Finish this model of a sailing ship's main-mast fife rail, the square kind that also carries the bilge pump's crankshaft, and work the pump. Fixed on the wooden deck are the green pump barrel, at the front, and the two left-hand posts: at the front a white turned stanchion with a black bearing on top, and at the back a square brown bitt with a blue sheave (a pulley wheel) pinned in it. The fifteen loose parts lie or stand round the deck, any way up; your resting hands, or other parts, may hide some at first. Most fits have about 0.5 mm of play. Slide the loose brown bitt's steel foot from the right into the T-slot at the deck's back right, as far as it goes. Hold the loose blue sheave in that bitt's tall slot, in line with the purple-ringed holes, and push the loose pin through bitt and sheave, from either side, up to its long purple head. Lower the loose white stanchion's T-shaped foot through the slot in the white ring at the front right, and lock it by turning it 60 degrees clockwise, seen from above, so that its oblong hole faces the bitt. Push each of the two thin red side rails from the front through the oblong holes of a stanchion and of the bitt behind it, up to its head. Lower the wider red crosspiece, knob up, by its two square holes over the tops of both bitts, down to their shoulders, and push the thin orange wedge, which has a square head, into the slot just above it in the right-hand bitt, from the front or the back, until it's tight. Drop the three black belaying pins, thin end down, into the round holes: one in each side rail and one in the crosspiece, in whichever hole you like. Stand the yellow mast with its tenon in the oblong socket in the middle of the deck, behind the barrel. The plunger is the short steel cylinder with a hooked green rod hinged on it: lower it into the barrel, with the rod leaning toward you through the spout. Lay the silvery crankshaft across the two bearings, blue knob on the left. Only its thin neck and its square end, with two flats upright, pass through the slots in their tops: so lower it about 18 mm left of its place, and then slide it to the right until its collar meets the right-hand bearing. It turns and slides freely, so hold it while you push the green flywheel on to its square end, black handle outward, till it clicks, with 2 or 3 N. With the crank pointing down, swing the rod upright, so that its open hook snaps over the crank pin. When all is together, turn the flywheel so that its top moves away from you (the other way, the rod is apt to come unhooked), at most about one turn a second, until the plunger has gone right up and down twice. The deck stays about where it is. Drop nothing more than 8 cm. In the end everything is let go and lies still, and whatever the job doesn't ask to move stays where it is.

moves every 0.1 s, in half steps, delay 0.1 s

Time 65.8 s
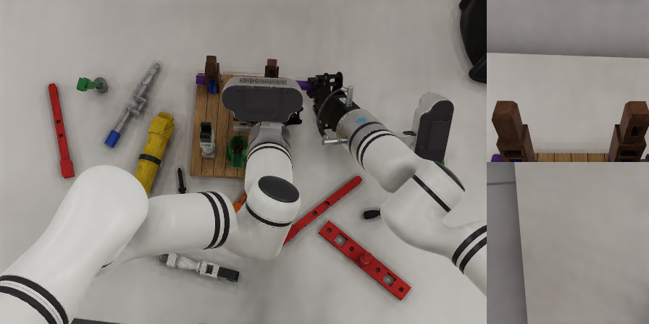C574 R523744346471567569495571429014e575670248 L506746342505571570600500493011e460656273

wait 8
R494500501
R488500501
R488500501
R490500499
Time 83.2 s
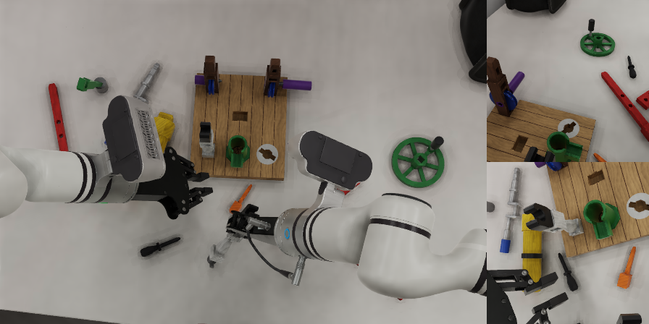C574 R494730289456587520586548483018e582656257 L483729303563576515523500403015e391643263

R524484552531450487490e512466515
R524484552531450487490e511472509
R522486552531452489490
R518488556533450490490
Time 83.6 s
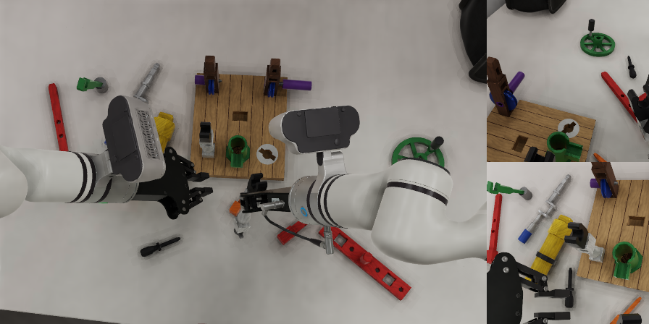C574 R498727299456587523588537529018e584648261 L483729303563576515523500403015e391643263

R520494558535452492490
R519494560537454492490
R518498558538458494490
R516500559540460496490e513508487
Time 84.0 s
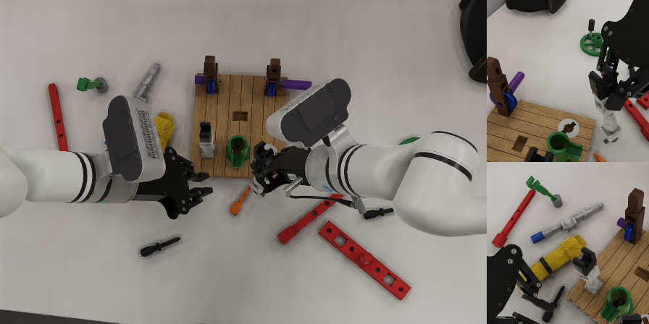C574 R502726311452583529572518567018e587644262 L483729303563576515523500403015e391643263

R515508547532468497490e508516485
R510514533522478498490
R498524516510488501490
R498536504
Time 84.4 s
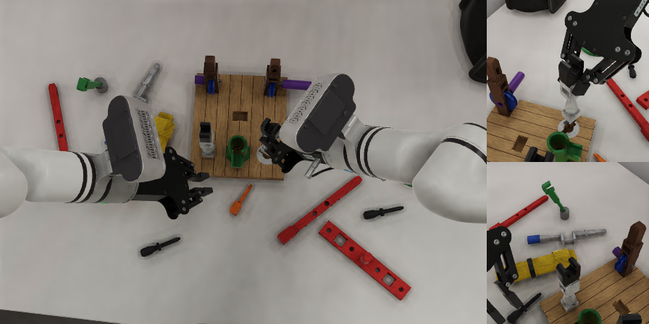C574 R505727321447577536555500583018e588646260 L483729303563576515523500403015e391643263

R495524494
R495508494
R496500498
hold
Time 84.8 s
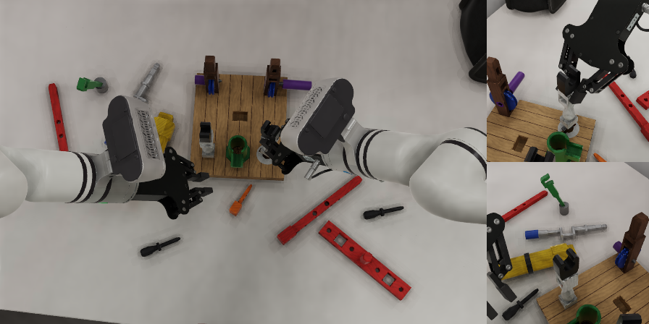C574 R505731321446577535555500583018e587648259 L483729303563576515523500403015e391643263

hold
hold
hold
hold
R500500498502500502490
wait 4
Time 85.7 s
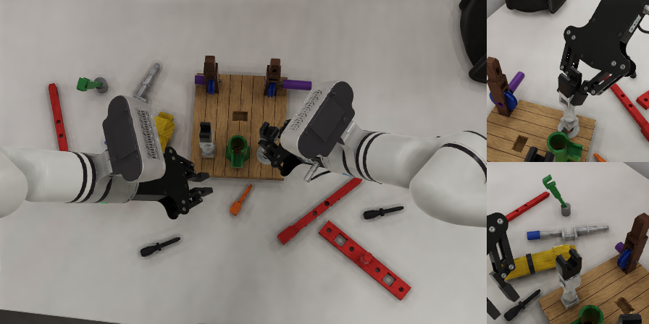C574 R504731320446576536555500584018e587648259 L483729303563576515523500403015e391643263

hold
R500502502
R500506502
R500508500
R498510498
R498510498
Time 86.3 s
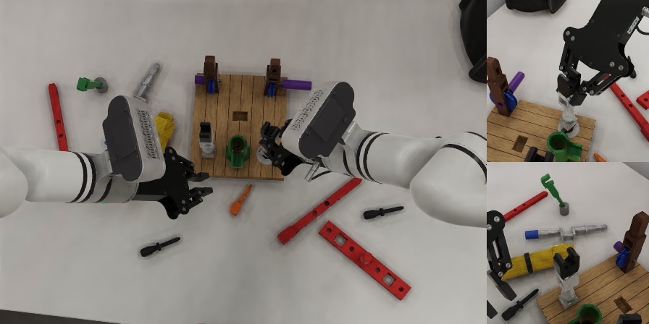C574 R505732321446576536555500583018e587649259 L483729303563576515523500403015e391643263

R498510498
R500506498
hold
hold
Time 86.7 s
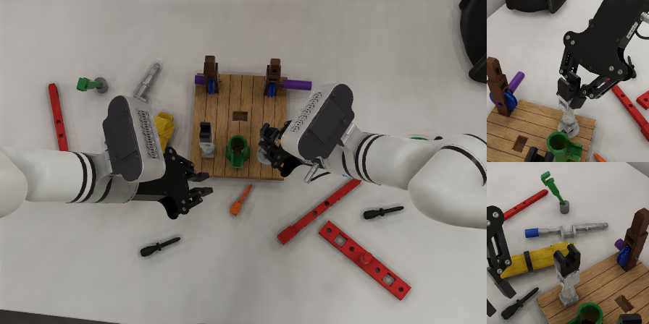C574 R504733321446576536555500583018e587650259 L483729303563576515523500403015e391643263

hold
R500506498
R500510498
R500508500
R500508500
R500510500
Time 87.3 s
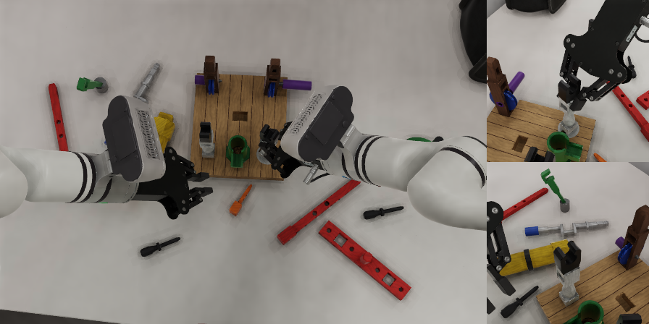C574 R504734321446576536555500583018e586650258 L483729303563576515523500403015e391643263

R500508500
hold
hold
hold
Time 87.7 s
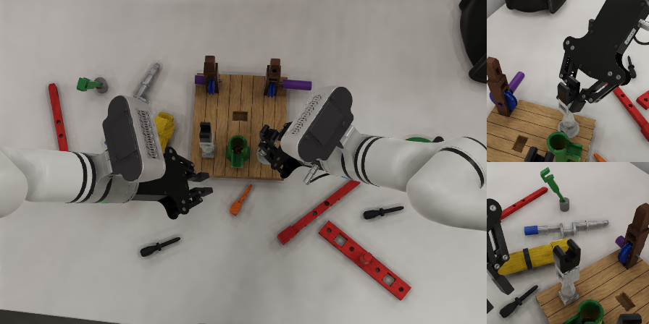C574 R504735321446576536555500583018e586651258 L483729303563576515523500403015e391643263

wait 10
R500502498500510500490
R500502500500520500490
R500502498504522498490
R500502498502528498490
R500504498502530498490
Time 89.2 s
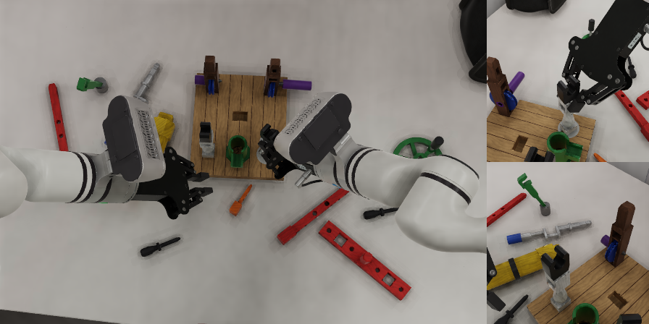C574 R505735321452576544568501573018e585656255 L483729303563576515523500403015e391643263

R500504498502532498490
R500502498500532498490
R500502498500532500490
R500502498500532500490e448550467
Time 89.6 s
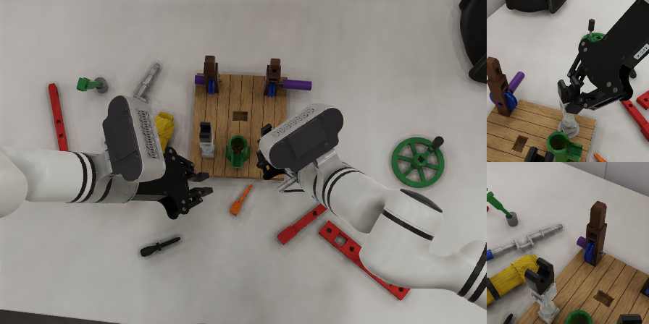C574 R505735321464575555584500555018e579667248 L483729303563576515523500403015e391643263

R500502498500534498490e445540476
R500504498500534498490
R500502498500532498490
R500502498500534500490
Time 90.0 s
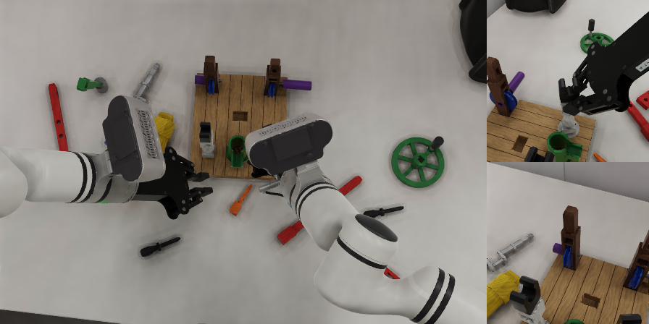C574 R505735321478575562595501532018e569673245 L483729303563576515523500403015e391643263

R500502500500530496490e466452576
R500502500500526496490
R500502498500528498490
R500504498500522498490
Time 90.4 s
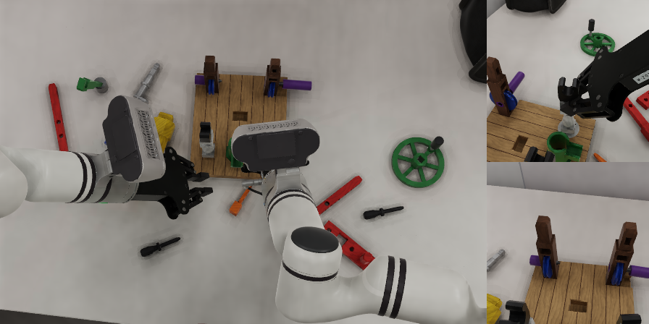C574 R505735321493575566600501509018e562668255 L483729303563576515523500403015e391643263

R500504498500516496490
R502504498498516498490e468484520
R502504498498516500490e468480522
R502502498498508498490
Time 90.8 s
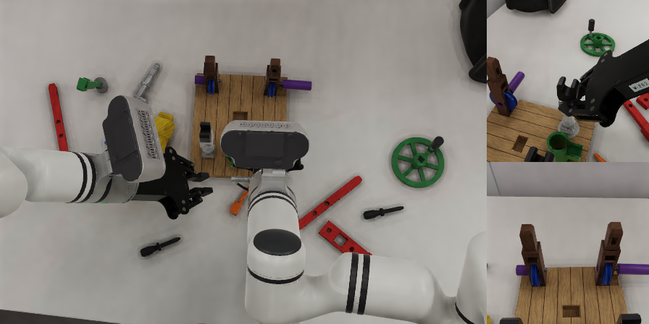C574 R505735321502575566600501496018e555666258 L483729303563576515523500403015e391643263

R502504498
R502504498
R502504498
R502504498
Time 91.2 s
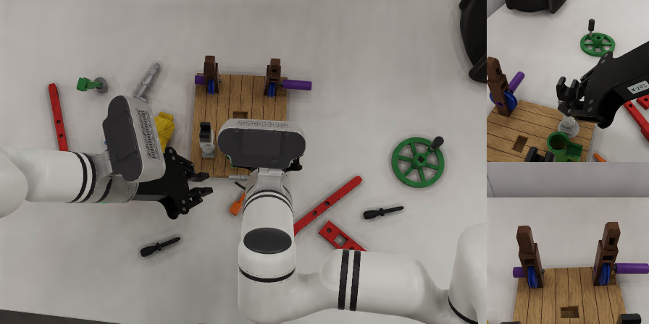C574 R505735321504575566600500494018e553665259 L483729303563576515523500403015e391643263

R502504498
R502504498
R502504498
R502504498
R502504498
R502504498
R502504498
R502504498
R502504498
R502504498
R502502498
R500502500
R500502500500500498514
R500502498500500500510e499486512
R500500498500500500507e501486512
R499494506
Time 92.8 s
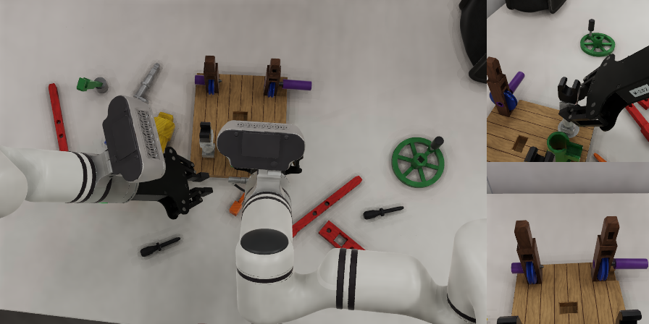C574 R505736321505576565600500493027e552664260 L483729303563576515523500403015e391643263

R500496504
hold
hold
hold
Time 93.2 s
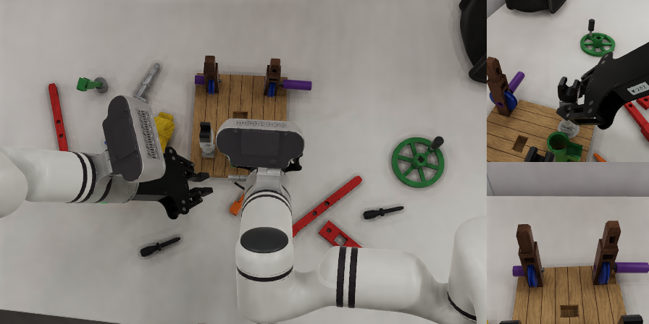C574 R505735321505576565600500494027e552663261 L483729303563576515523500403015e391643263

hold
hold
hold
R499488490
R498476478
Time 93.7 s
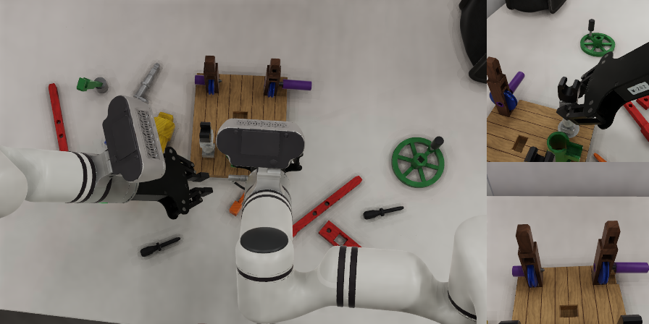C574 R505735321505576565600499494027e552662261 L483729303563576515523500403015e391643263

R499462472
R501452470496498500500e505464530
R511438493482492500500e529432547
R524424519472484499500
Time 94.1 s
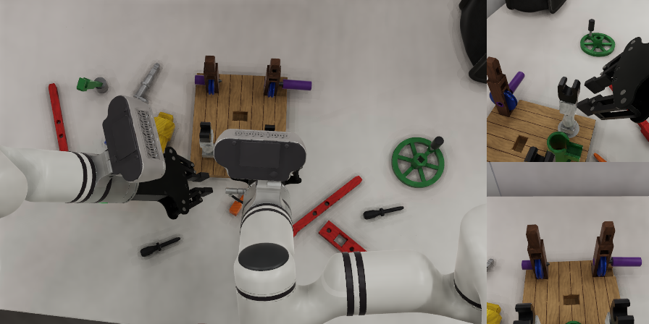C574 R503727314502579562600500496027e555658264 L483729303563576515523500403015e391643263

R543438548474482499473
R549460557474478499473
R565494575484476500486
R570520587494472501500
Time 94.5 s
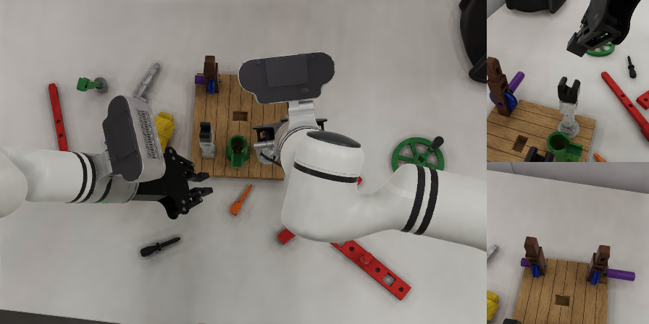C574 R511717323494589545599499515000e566646270 L483729303563576515523500403015e391643263

R575558582502474502500
R567572579509476507500e542544463
R555596558517478510500e534572446
R539610544526482515500
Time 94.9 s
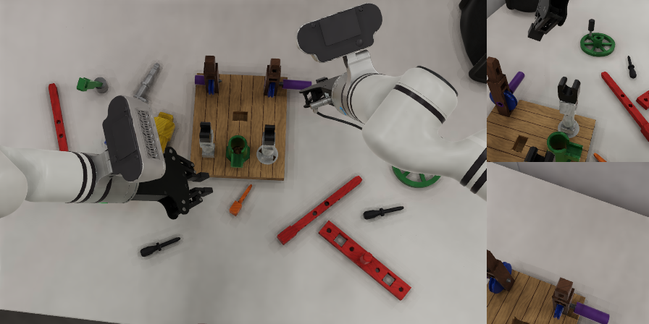C574 R525728341483587547593498536000e576648265 L483729303563576515523500403015e391643263

R517600522524484513500
R506576513519492512500
R477544507511496509500
R466528500
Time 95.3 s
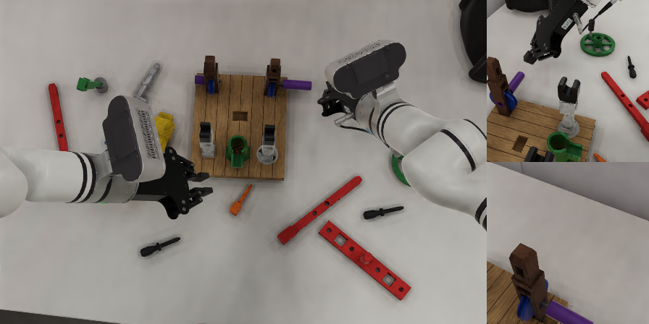C574 R529746346472577558589499545000e577660257 L483729303563576515523500403015e391643263

R466510500
R476502501
R488498501
R490496501
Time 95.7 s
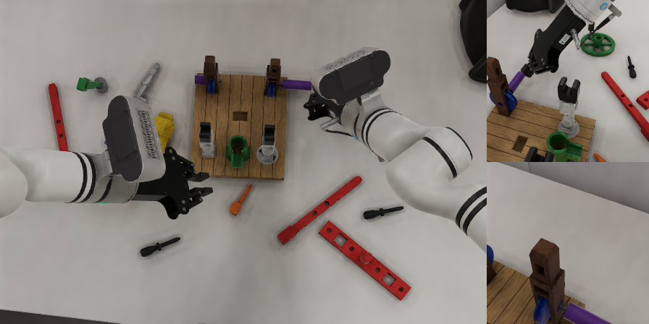C574 R524748346471576558589500545000e573662257 L483729303563576515523500403015e391643263

R490496499
R490496499
R490496499
R490496501
